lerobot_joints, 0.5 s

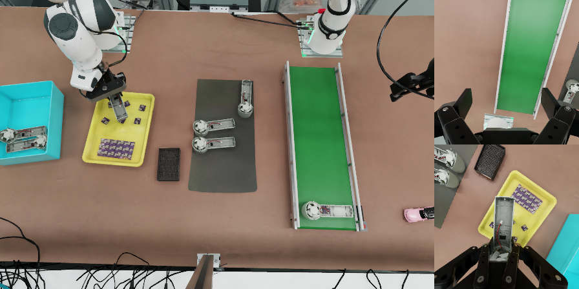R joints 50 -12 -28 -146 -8 134 -1, 403 -364 178, 0 0 -100, 48 -88 0, 43. L joints -2 2 -1 -87 3 86 -11, 551 508 466, -4 5 -100, 12 -99 -6, 88. Camera 885 23 1039, -32 0 -95, -2 100 1
{"right_j1.pos": 49.7, "right_j2.pos": -12.3, "right_j3.pos": -28.2, "right_j4.pos": -146.3, "right_j5.pos": -8.5, "right_j6.pos": 134.1, "right_j7.pos": -0.9, "right_grip.pos": 48, "left_j1.pos": -1.6, "left_j2.pos": 2.2, "left_j3.pos": -0.5, "left_j4.pos": -87.1, "left_j5.pos": 2.7, "left_j6.pos": 85.9, "left_j7.pos": -10.7, "left_grip.pos": 100}

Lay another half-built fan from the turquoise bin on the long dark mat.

{"right_j1.pos": 60.4, "right_j2.pos": 4.6, "right_j3.pos": -21.4, "right_j4.pos": -131.2, "right_j5.pos": 0.7, "right_j6.pos": 134.2, "right_j7.pos": -37.9, "right_grip.pos": 3, "left_j1.pos": -1.6, "left_j2.pos": 2.2, "left_j3.pos": -0.5, "left_j4.pos": -87.1, "left_j5.pos": 2.7, "left_j6.pos": 85.9, "left_j7.pos": -10.7, "left_grip.pos": 100}
